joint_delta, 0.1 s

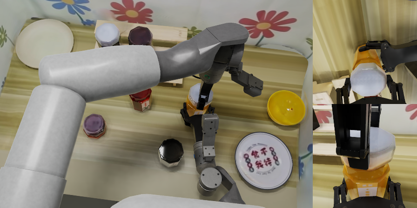R joints -5 16 -46 -83 17 -10 -33, 437 -50 45, 96 17 -24, 18 -98 0, 70. L joints -85 -1 104 -62 -25 56 -64, 441 -53 136, 0 0 -100, -100 10 0, 71. Camera 125 44 892, 34 4 -94, 12 -99 0

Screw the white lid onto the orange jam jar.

R500500500500500500500488 L498498517503470492521487
